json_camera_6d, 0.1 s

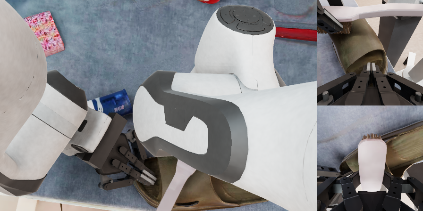R 57 93 776, -14 60 79, 89 42 -16, 33. L -24 135 827, 69 55 47, -45 84 -31, 1. Camera 857, 0 -35 -94
{"right": {"position": [0.057, 0.093, 0.776], "rotation": [0.430, -0.682, 0.592, 0.893, 0.420, -0.164], "gripper": 0.033}, "left": {"position": [-0.024, 0.135, 0.827], "rotation": [0.566, -0.006, -0.824, -0.449, 0.837, -0.314], "gripper": 0.001}}

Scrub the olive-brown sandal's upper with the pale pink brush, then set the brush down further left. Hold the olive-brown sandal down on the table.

{"right": {"position": [0.062, 0.083, 0.774], "rotation": [0.450, -0.675, 0.585, 0.881, 0.441, -0.171], "gripper": 0.000}, "left": {"position": [-0.025, 0.137, 0.833], "rotation": [0.577, 0.001, -0.817, -0.451, 0.834, -0.318], "gripper": 0.000}}
